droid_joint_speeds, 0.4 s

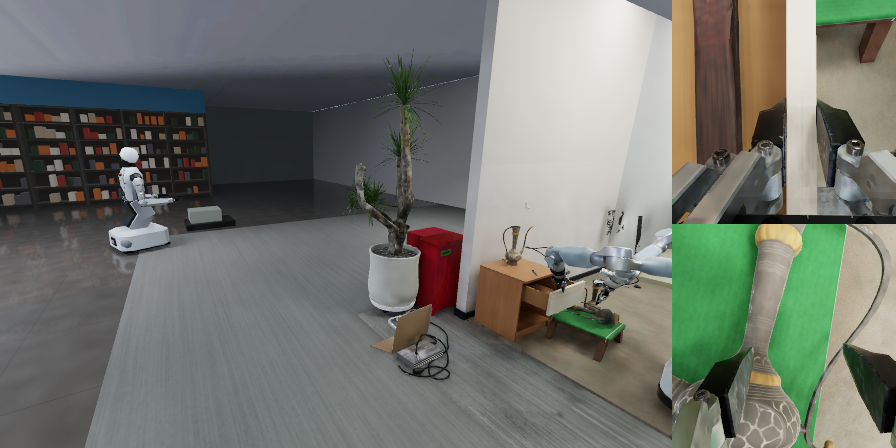R joints 26 48 -90 111 129 -20 63, 461 -182 270, 37 -13 -92, 25 -94 24, 57. L joints -39 -37 85 -78 -43 11 68, 524 204 415, -3 -47 -88, -100 5 1, 16. Camera -285 2298 1271, 83 -50 -24, -51 -86 0

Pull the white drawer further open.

[0.37, -0.51, 0.03, 0.22, -0.54, -0.61, -0.87, 0.36, -0.10, 0.04, -0.01, -0.06, 0.00, 0.07, 0.08, 0.61]
